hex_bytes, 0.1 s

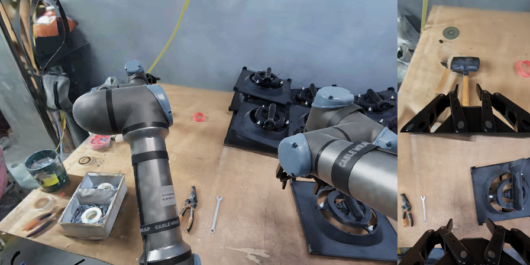R 300 558 464, 0 100 0, 97 0 -23, 87. L -254 650 1085, 7 91 42, 99 0 -15, 50. Camera 729, 0 60 80, 100 0 0

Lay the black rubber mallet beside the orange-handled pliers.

8008008008008008000007FF7F98A78048017F96D5
